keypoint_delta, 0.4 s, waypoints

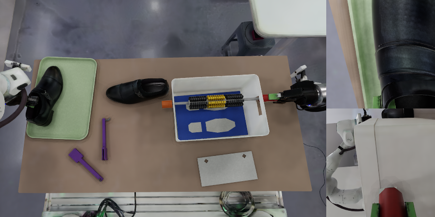R 423 745 222, -100 3 -5, 3 100 0, 29. L -534 772 202, -13 99 -1, 99 13 -6, 4. Camera 847, 0 97 23, 100 0 0

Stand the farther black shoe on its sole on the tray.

R500500500501529500499471500 L499500501496499502505500502
